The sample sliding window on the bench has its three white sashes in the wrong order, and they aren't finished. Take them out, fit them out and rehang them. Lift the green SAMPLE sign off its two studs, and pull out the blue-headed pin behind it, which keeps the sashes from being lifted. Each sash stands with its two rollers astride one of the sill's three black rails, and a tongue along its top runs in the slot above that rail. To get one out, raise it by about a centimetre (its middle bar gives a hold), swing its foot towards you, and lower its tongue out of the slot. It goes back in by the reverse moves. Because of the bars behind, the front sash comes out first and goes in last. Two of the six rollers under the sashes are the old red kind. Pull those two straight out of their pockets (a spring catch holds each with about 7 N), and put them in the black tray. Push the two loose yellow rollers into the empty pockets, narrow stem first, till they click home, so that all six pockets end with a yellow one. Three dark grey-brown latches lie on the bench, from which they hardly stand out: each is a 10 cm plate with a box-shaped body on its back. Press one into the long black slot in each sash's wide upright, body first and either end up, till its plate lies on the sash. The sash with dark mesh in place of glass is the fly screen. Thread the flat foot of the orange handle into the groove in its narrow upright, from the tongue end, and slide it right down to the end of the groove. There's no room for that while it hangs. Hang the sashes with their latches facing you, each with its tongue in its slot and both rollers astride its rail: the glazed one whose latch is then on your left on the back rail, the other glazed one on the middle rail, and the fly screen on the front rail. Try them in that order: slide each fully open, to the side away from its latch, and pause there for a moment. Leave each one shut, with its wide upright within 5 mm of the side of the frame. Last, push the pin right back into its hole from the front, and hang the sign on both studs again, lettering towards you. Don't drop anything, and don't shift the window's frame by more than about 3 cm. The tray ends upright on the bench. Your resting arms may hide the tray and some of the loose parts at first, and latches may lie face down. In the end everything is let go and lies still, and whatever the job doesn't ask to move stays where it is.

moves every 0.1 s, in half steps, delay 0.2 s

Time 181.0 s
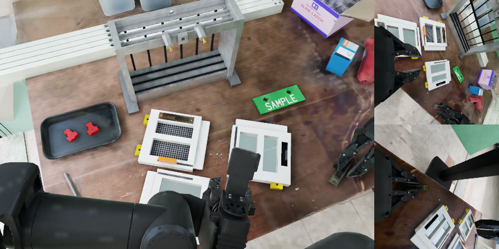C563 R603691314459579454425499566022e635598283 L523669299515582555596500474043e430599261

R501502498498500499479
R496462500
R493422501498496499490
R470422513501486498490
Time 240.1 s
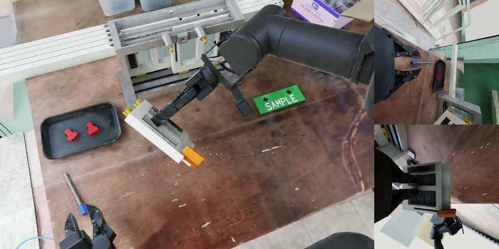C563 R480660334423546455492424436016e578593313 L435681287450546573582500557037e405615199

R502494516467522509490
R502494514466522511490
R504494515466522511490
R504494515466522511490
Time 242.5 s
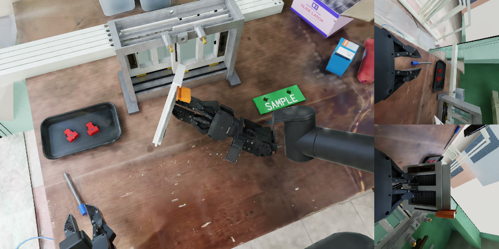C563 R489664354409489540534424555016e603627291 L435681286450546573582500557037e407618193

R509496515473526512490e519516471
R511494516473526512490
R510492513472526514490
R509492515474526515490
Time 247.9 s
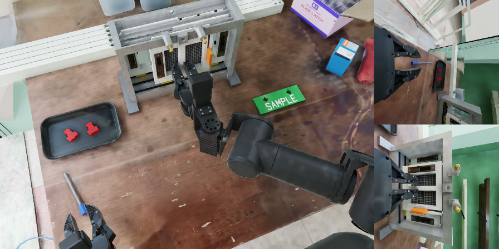C563 R496664383470517594595500530016e589640282 L435681286449546573582500557037e408619189

R500506500
R500510500
R500516500
R498518499
R499512497500500500514
R499504497500500500505
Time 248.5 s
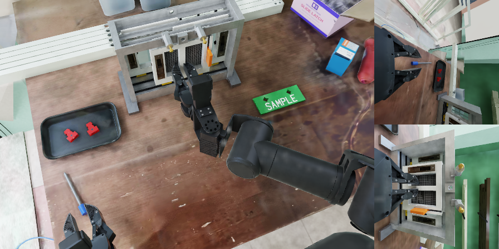C563 R496666384470517594595500530016e588640282 L435681286449546573582500557037e408619189

hold
R501508498
R503508499
R503508499
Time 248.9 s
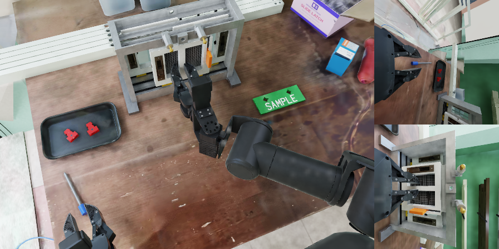C563 R496666384470516594595500531022e588640282 L435681286449546573582500557037e408619189

R527506508
R546506514
R548504515
R541504512
R533502508
R535502511
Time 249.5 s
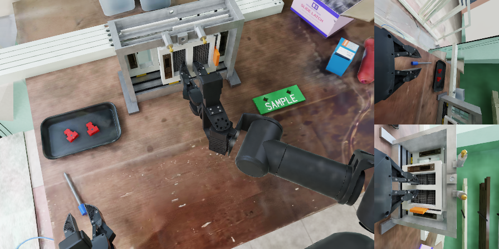C563 R502667386470517594595500530021e592640281 L435681286449546573582500557037e408619189

R528502510
R523502508
R520502505
R518502504
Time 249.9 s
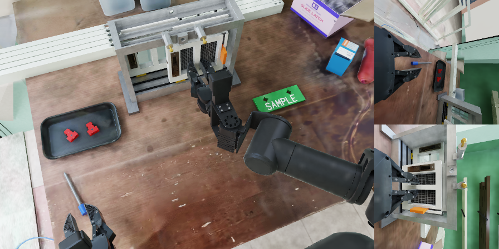C563 R507667387470517594595500531021e596639281 L435681286449546573582500557037e408619189

R517502506
R519502506
R519502506
R512502503
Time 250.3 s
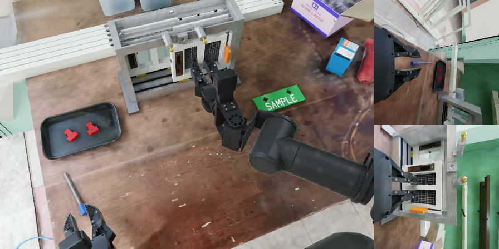C563 R510667388470517594595500531021e598638281 L435681286449546573582500557037e408619189

R506502501
hold
R504502502
hold
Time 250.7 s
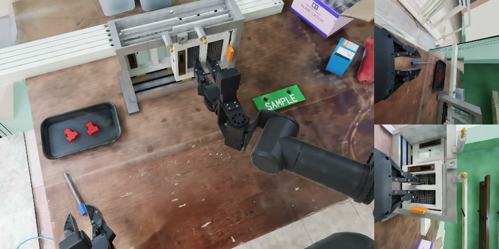C563 R511667388470517594595500531021e598638281 L435681286449546573582500557037e408619189

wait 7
R474500490
R445500482
R427498476
R418498472
R420498473
R423498472
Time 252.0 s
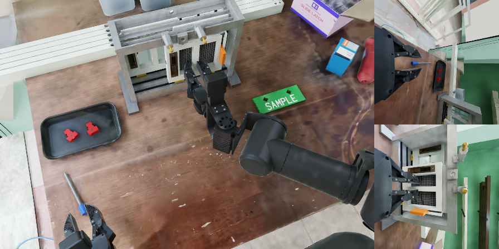C563 R503667386471517594596500529021e592639281 L435681286449546573582500557037e408619189

R432498476
R445498480
R451498482
R459498484
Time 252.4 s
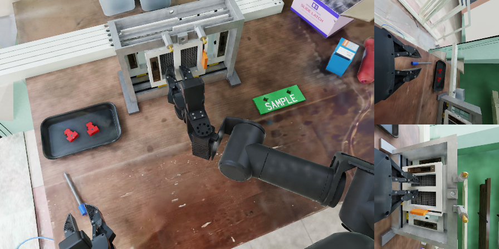C563 R491667382471517594596500530021e583641281 L435681286449546573582500557037e408619189

R464498486
R471498487
R474498489
R476498489
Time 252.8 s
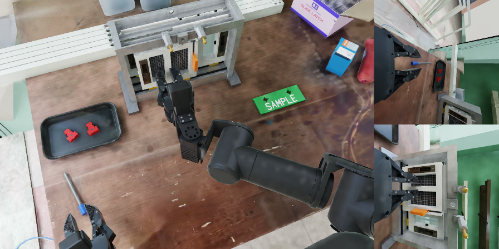C563 R485667381471517594596500530021e578642281 L435681286449546573582500557037e408619189

R476498489
R474498489
R476496489
R482496492
